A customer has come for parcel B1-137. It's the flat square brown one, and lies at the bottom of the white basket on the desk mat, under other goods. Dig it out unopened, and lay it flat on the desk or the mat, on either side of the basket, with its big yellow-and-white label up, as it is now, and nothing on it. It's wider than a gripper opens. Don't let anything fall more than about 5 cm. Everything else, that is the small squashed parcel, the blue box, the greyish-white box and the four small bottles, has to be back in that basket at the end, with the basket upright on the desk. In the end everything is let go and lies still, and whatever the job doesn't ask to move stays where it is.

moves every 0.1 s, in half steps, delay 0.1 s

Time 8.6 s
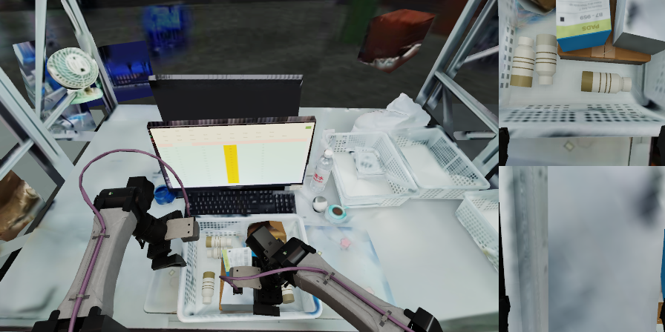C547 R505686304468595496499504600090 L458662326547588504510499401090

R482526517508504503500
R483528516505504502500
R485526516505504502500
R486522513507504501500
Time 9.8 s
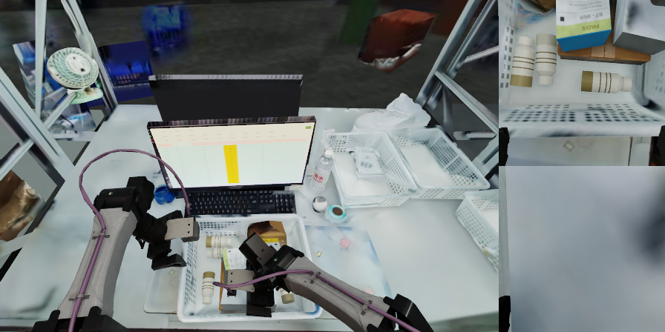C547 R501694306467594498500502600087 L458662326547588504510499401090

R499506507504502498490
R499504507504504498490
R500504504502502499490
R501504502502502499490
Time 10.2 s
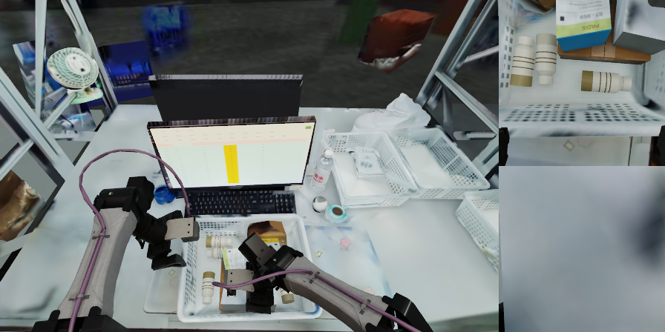C547 R501694306467594500501501600072 L458662326546588504510499401090

R501504497499500498490
R501504497499500498490
R502504499500500500490
R502504499500500500490
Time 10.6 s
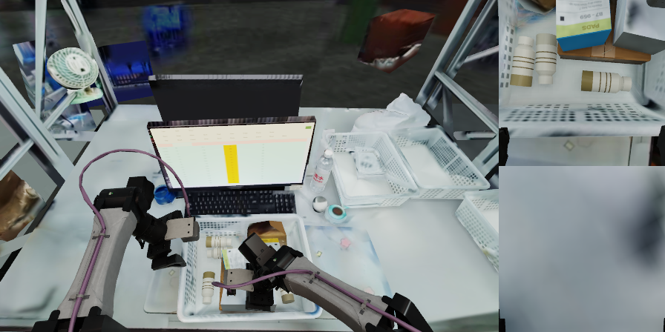C547 R501694307467594500501500600065 L458662326546588504510499401090

R501504497500500500495
R501504497500500500495
R501502497500500500495
R501504497499500498505
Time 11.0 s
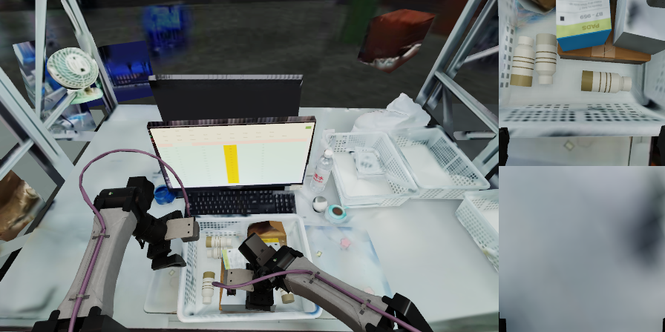C547 R501694307467594500501500600065 L458662326546588504510499401090

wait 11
R504476498
R508450498
R511422499
R512396503
R510386508505500506500
R526386508505500506500
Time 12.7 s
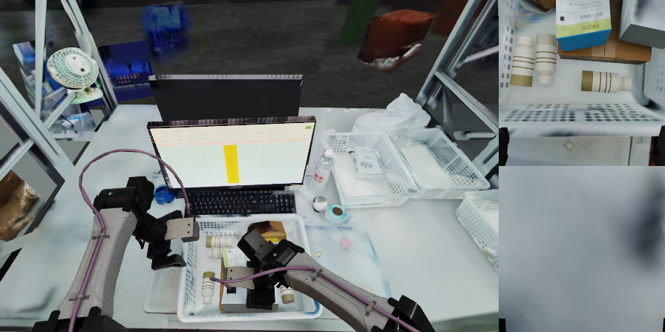C547 R502687306470595498501503600065 L458662326546588504510499401090

R543392507
R546404503
R559418504502500504500
R570430503503504505500
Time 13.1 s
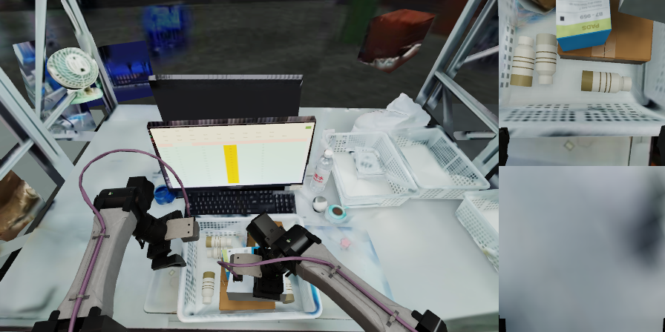C547 R507675309470595500505501600065 L458662326546588504510499401090

R570440503503506505500
R571448507503512507500
R570456510504516509500
R563462508504516509500
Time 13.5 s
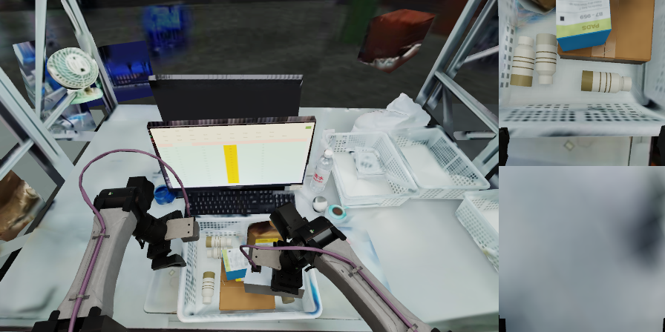C547 R520671311471596502514502599065 L458662326546588504510499401090

R567466511506520508500
R569472510506524508500
R559476508506522508500
R563480508505524506500
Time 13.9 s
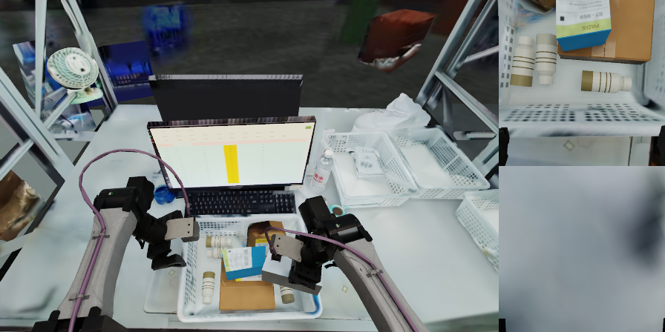C547 R532669315471595508531501595065 L458662326546588504510499401090

R566482509503524507500
R559484508503522507500
R564484510505524506500 L512506501
R563484513505526506500 L523512503
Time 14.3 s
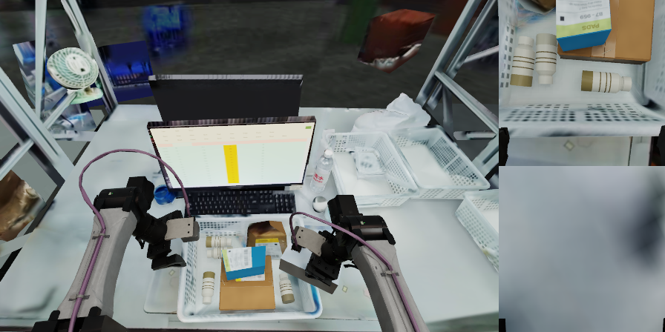C547 R545668318473595513547501588065 L458662326546588504510499401090

R555484510505522506500 L526514504
R561486514504524505500 L535518508
R564484519504526505500 L543524513
R558482520506524504500 L543522513
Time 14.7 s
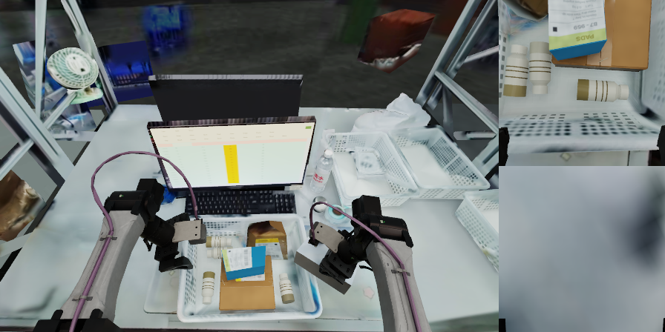C547 R556669320475595517561502579065 L463665325547589502509497400090

R564478525508526503500 L547524516503494501500
R570472532512528501500 L549526521504494500500
R563470533513524500500 L544524519504494500500
R570472534513528500500 L548526522504494500500
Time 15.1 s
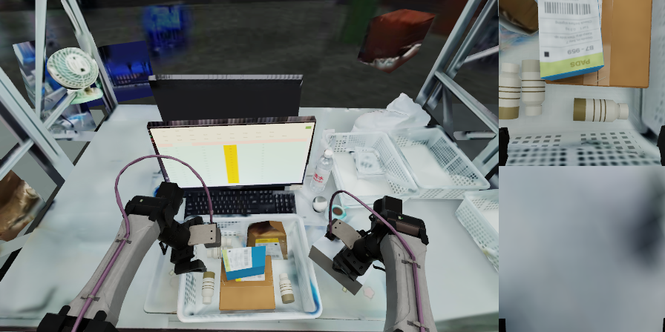C547 R567671322477596518574505567065 L472669325546589500507496400090

R573472535513530500500 L551526525506492499500
R568472533513528499500 L548526524504494500500
R573472535513530499500 L544526524504494500500
R578472535513532499500 L543526526504492500500
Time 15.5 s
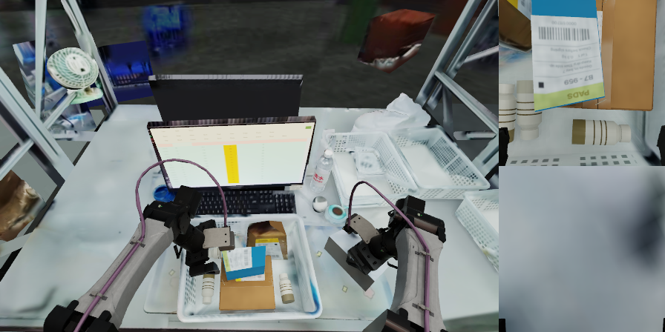C547 R578671325481596522584504554065 L480673325546589501507497400090

R572470533512530497500 L538528525503494501500
R577480533512534497500 L531526523500494500500
R579488534511534495500 L522522523502494499500
R563486528511528495500 L514516520
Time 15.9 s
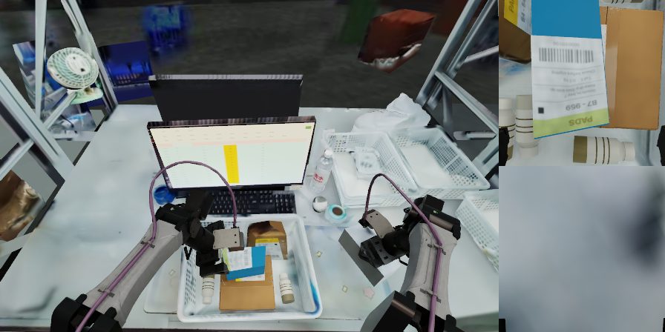C547 R589672328484595525592505539065 L485676326546589502509497400090

R557508524511522495500 L509512516
R548526522512518492500 L507510515
R537526518510514493500 L504510514
R527546512507510497500 L503510512
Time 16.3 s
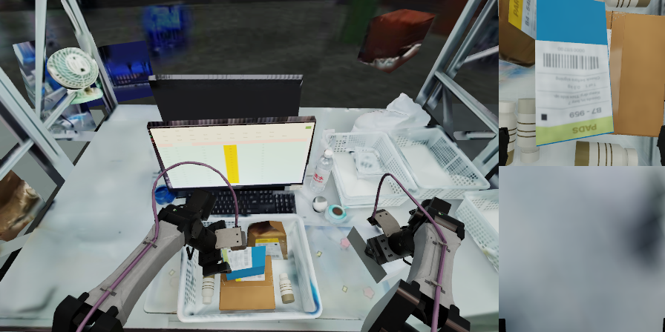C547 R595677331488595528596504529065 L486676327547588503510498401090

R524552513508506494500 L503510512
R521566512508504494500 L502508510
R520542515510502493500 L501506506
R524540518512502492500 L502502504
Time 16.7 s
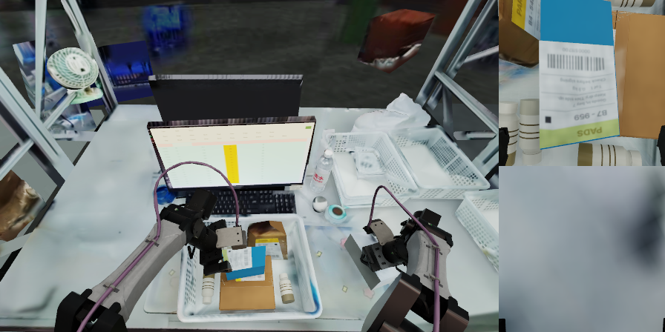C547 R595689330487596526596506527065 L487678328546589503511498401090

R525538521514502492500
R524546518512502492500
R520538515510502493500
R522526519510502493500
